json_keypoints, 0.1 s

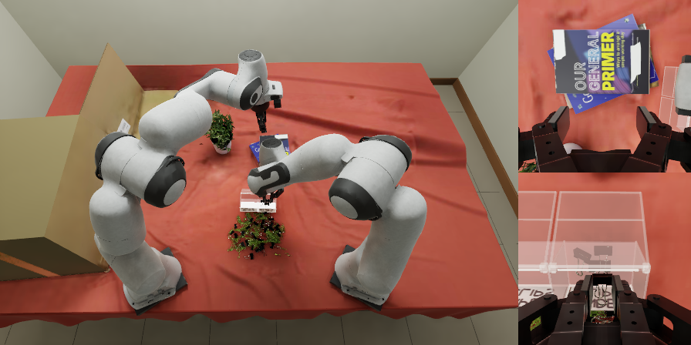R 299 -45 59, -24 2 -97, -5 -100 -1, 18. L 526 -26 301, 1 -14 -99, -100 -3 0, 60. Camera -186 8 1181, 48 -1 -88, -2 -100 1
{"right": {"points": [327.9, -47.5, 175.9, 299.9, -26.6, 59.6, 298.0, -64.2, 59.4]}, "left": {"points": [525.2, -9.3, 420.1, 486.2, -27.2, 301.1, 566.2, -24.4, 301.4]}}

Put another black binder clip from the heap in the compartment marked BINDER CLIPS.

{"right": {"points": [327.5, -47.7, 176.2, 299.4, -33.9, 59.7, 298.3, -57.1, 59.6]}, "left": {"points": [525.5, -9.4, 420.1, 486.3, -27.2, 301.2, 566.3, -24.5, 301.3]}}
